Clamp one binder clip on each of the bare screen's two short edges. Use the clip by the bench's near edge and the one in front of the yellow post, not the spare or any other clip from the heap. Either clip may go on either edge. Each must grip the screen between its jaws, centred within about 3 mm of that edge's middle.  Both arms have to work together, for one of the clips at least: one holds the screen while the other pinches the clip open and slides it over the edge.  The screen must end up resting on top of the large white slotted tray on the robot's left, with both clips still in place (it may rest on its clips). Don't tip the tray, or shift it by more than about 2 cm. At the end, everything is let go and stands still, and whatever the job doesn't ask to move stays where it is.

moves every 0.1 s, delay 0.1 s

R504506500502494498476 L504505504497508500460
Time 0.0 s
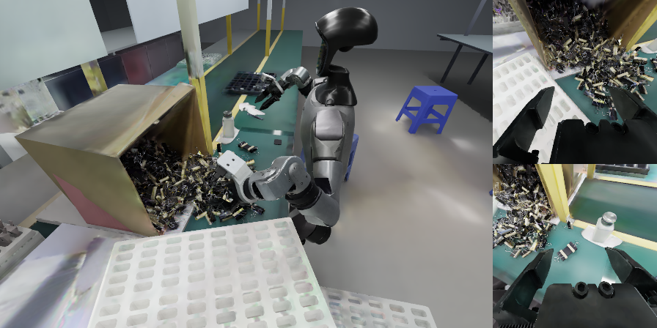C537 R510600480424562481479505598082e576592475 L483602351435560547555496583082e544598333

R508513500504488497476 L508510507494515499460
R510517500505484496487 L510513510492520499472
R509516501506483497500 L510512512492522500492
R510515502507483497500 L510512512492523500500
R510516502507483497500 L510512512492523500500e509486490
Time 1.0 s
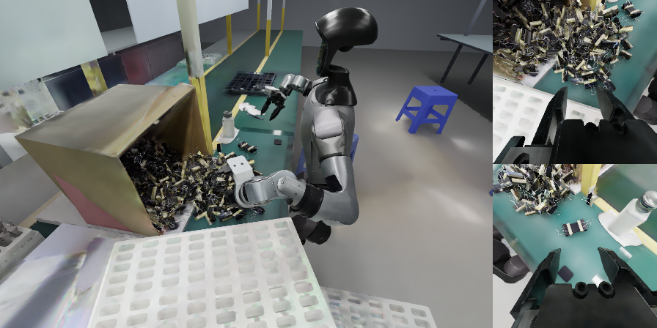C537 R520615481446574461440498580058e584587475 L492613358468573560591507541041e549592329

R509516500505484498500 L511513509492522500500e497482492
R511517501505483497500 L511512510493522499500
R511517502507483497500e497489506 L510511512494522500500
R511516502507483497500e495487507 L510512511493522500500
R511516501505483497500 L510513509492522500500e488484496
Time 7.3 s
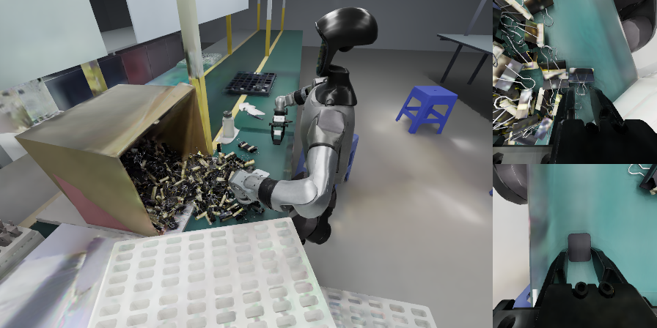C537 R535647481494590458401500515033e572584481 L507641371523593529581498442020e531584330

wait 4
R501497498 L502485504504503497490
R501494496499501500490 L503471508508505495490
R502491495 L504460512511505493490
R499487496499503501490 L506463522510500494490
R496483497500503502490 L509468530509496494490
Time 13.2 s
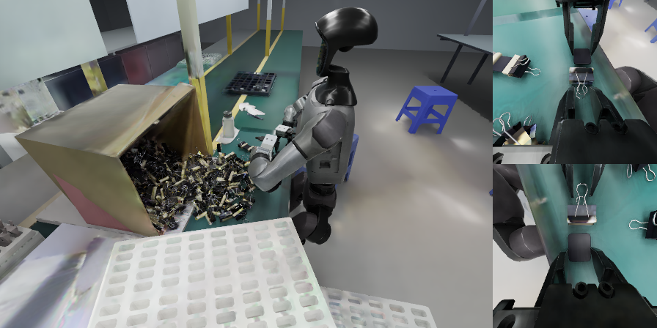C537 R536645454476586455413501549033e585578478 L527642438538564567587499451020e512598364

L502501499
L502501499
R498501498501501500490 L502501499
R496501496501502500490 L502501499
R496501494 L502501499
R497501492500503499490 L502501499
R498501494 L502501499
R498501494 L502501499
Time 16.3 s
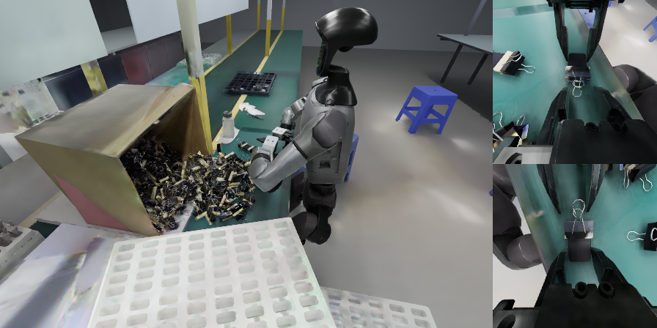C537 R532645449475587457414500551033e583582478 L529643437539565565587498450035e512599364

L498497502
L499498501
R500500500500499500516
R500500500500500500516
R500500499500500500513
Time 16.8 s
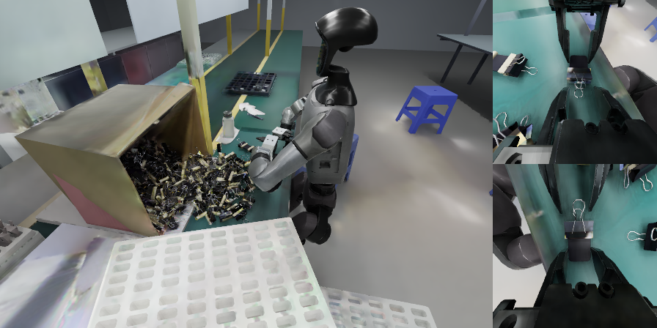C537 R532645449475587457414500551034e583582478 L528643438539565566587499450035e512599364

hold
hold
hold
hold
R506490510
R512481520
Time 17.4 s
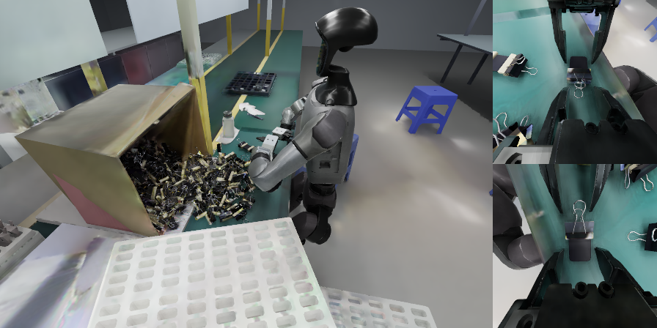C537 R532645449475587457414501551048e583582478 L528642438539565566587499450035e512599364

R510477521
R501475524497501504490 L500497501494500503517
R498474530497502505490 L500494501487500507517
R498480524497502504495 L501495500488500506509
R487484526496505506500 L506500503486500506500
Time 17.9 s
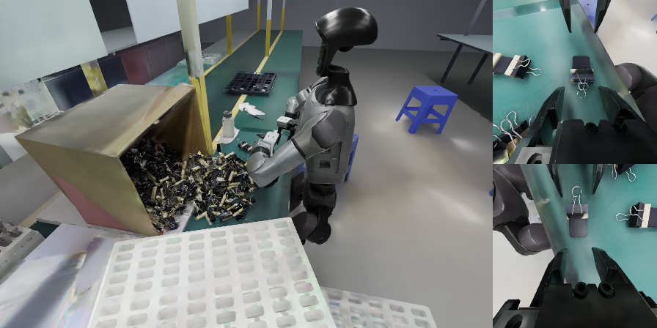C537 R538638458475586456415502552039e587571478 L527641439535570562587501450051e510597367

R481486531493508508500 L508503509484499508500
R485491527494508506500 L506503508486499507500
R484492527493509506500 L504507507485498507500
R481493527492509506500 L503508509485498507500
R481494528491510506500 L505507513486498507500
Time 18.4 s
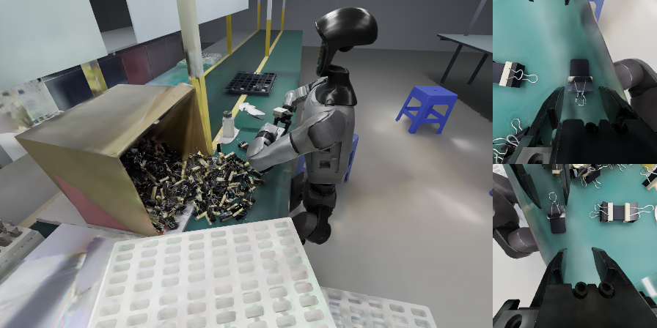C537 R531632470462579452420499560039e587573478 L531641443526585545586501448051e510594381

R491498519494507503500 L499507505490497504500
R494498515495506502500 L498506503491497503500
R492497514496505502500 L501504505493498503500
R490496515496505503500 L503504506493499503500
R493497514496505503500 L501505504493499503500
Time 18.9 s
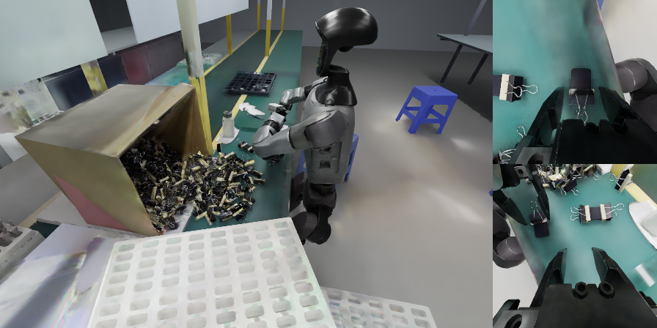C537 R525631477454572449426500567039e583579479 L533642448519592534586501449051e514591393

R494497512497504502500 L500504502494499503500
R494497510497503502500 L500505501494499502500
R495497509498503502500 L501504501495499502500
R495497509498503502500 L501504502496499502500
R495496509498503502500 L501504501496499502500
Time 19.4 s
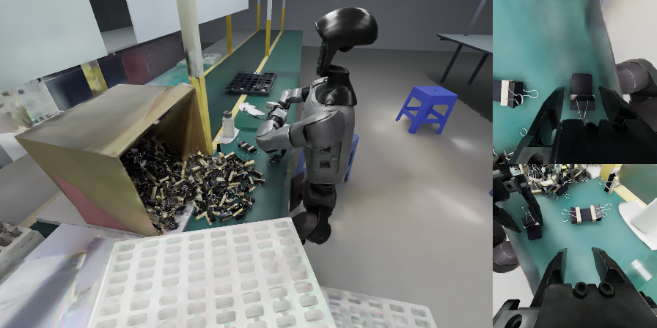C537 R522631481450569448429501570039e580582479 L534642450516595528586500449051e517589399

R495496508498503502500 L500504500496500502500
R498497505 L500503499497500501500
R499497503 L499503498
R499497503 L500503499
R499497503 L500502499
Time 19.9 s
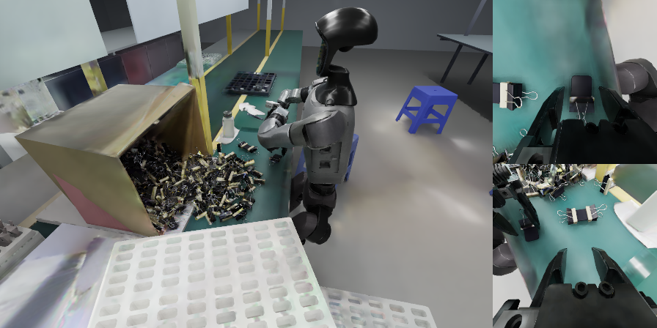C537 R521631482448568448430502572039e579583479 L534643451515596525586500450051e518589401

R499497503 L500502499
R498497502
R499498502
R499498502
R499499501
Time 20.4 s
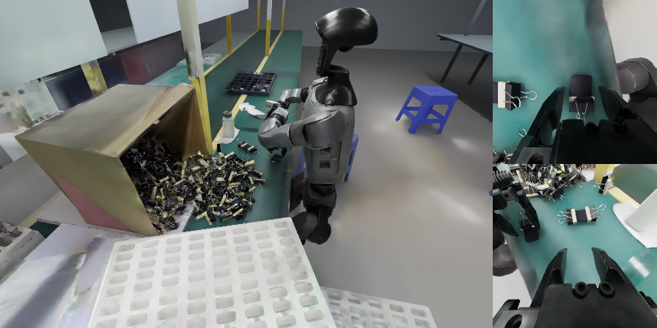C537 R521631483447567448431502572039e579583479 L534643450515596524586500450051e518589401

hold
hold
L500503500
L501507501
L501509501500501500500
L501509501
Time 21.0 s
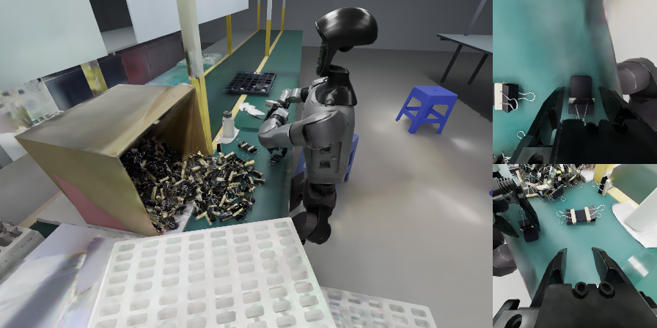C537 R521630483447567448431502572039e579583479 L534644450515596524586499450051e519589401

L500508501
L500507500
L499505500
L500503500
L499503499499500500460
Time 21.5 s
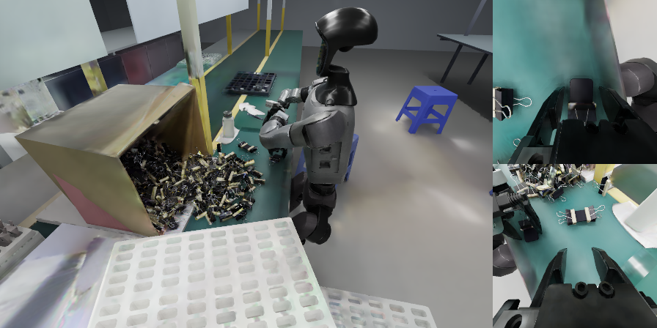C537 R521630483447567448431502572039e579583479 L535647451516596525586499448051e520590401

L499503498499500500460
L497502498499499501462
L496502498500499502468
L496503498500499502468
L496503498500499501468
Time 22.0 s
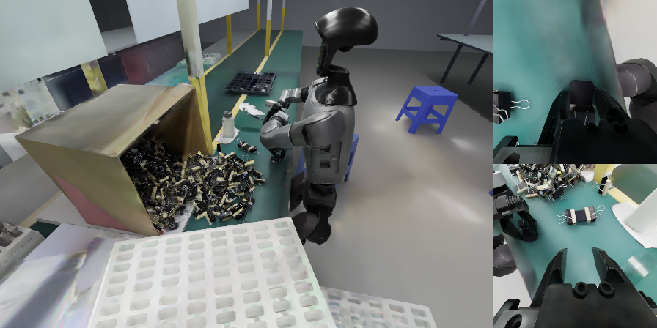C537 R521630483447567448431502572039e579583479 L536647451517595524585498448033e519590401

L492488496502496501490
L488474495506494502490
L494473496506495500490
R486500495501505499507 L499472499507496499490
R473501489501510498507 L495474497508495499490
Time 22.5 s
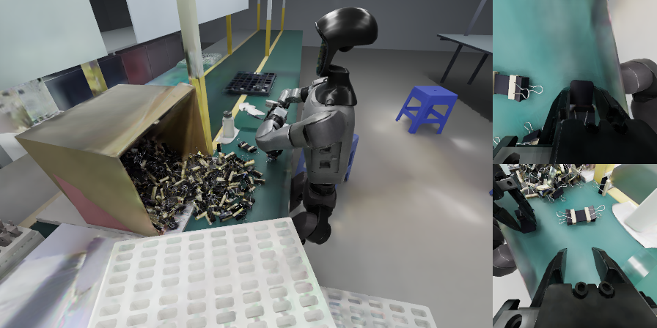C537 R521630483447567449431501573040e578583479 L532641450512595530588504452033e516590398

R467501484501512497505 L492473496508494500490
R466502482500513496500 L492474496510493500490
R465503483500514496500 L490475496511492500490
R468504483500513496500 L488478495511492500490
R469505483500513495500 L487477496512492501490
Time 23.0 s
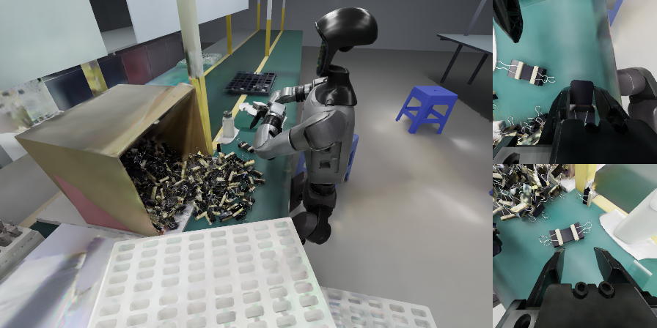C537 R505630477440570461446500584046e574583480 L528631448508590543592509463033e514593392

R468505482500513495500 L486478495513491501490
R469505483500513495500 L486480494512491501490
R470507483500513495500 L488479494512492501490
R470506484501513495500 L489480494512492501490
R471505485501512495500 L490481494512492501490
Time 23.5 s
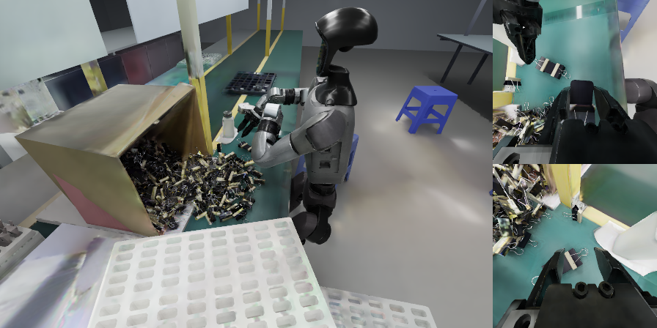C537 R489630471436573475464501593046e562589479 L522623446499581558596517478033e513596385

R482505490501508496500 L494486496509495500490
R486505493501507496500 L494488497507496500490
R486503493501506497500 L494490498506496501490
R483501491500505498500 L494490497506496501490e495497489
R487502493501505499500 L494492497505497501490e492495488
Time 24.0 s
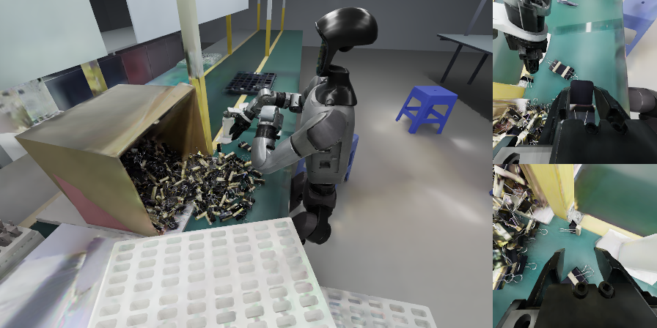C537 R481631467437576484476501597046e552593475 L519618444494574567597520488033e513598381

R489501493501504499500 L497493498504498500490
R490500493 L501494500504499499490
R490498494500502500500 L499495498503499500490
R490499494 L497495498503498500490e492492490
R490499493500502500500 L497495498503498500490e490489489
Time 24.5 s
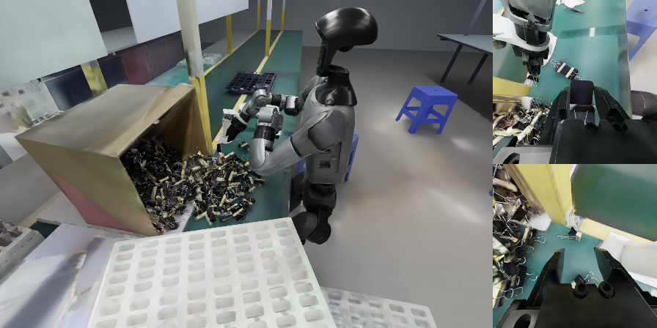C537 R476632465438578489483500598046e547594472 L517615443490570571597521493033e511597378

R490498494 L499496499503498500490
R493498494 L503497500
R495497497 L501498500
R496497496
R496497495
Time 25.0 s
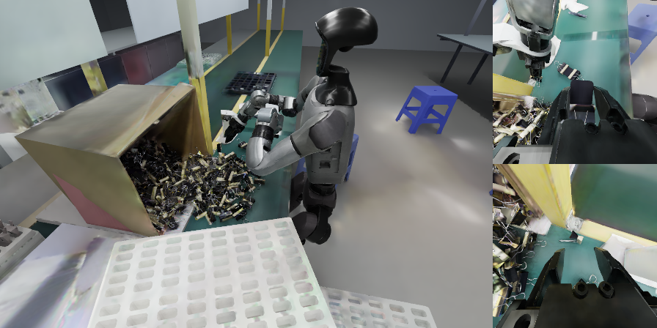C537 R475633464438578490485501599046e544595470 L516614443488568573598522496033e509595375

R496497495
R496497495
R497497497
R498498498
R499499498e498503496
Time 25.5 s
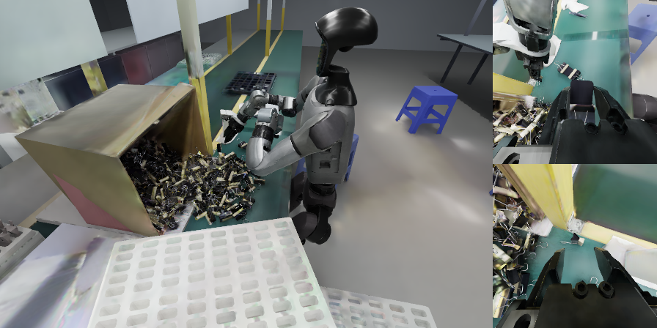C537 R474632464438578490484501599046e544595470 L516614443488568573598522496033e509595375

hold
hold
R501500503
hold
hold
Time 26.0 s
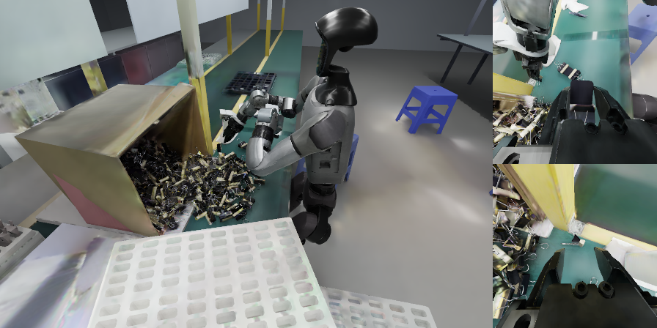C537 R473632463437577490484500599046e543596469 L516614443488568573598522496033e509595374

R498504499500509500500 L493495497506496500490
R495506498500517500500 L486491493512491500490
R494506498500523500500 L480486492517487501490
R494505503501525499500 L478481494519486503490
R494505503501522499500 L478480494519486503490
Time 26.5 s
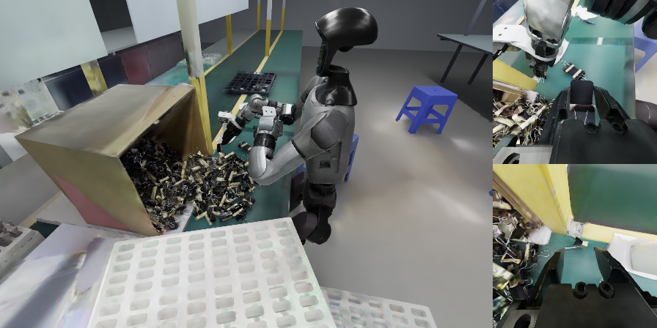C537 R472634462436577499500501600046e541600463 L513613440483561577598519506033e511598369

R493506504502520499500 L478480494519486503490
R492508504502515500500 L478480493520486503490
R490509503502510501500 L478479493520486504490
R488510504502504501500 L478479492519486504490
R487511501 L478479492519487504490
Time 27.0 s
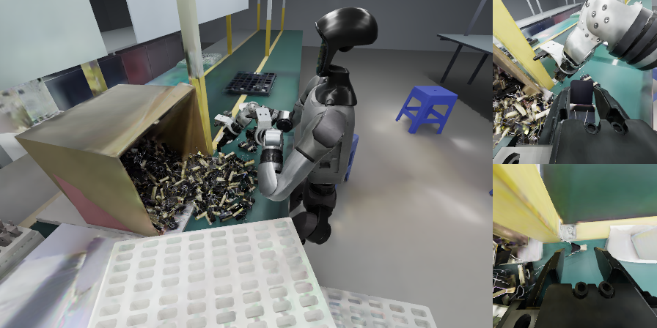C537 R469638463440578518528500596046e538603453 L503607436462537585593515535033e519603357

R491507497 L478480491519486504490
R495502497 L478481491519486504490
R496498496 L477482490518486503490
R497498496 L478482490518486503490
R497498496501498500460 L478482489518486503490
